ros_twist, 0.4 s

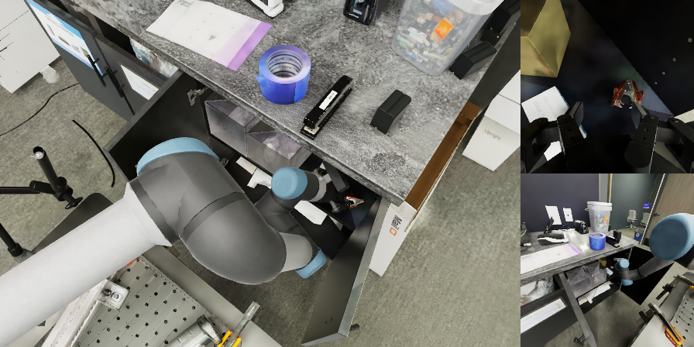R 807 -138 -317, 55 -33 -77, -51 -86 0, 59. Camera 319 -217 713, 35 26 -90, 60 -80 0

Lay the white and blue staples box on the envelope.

twist: {linear: {x: -0.003, y: 0.054, z: 0.007}, angular: {x: 0.00, y: 0.04, z: 0.49}}
gripper: {position: 0.067}
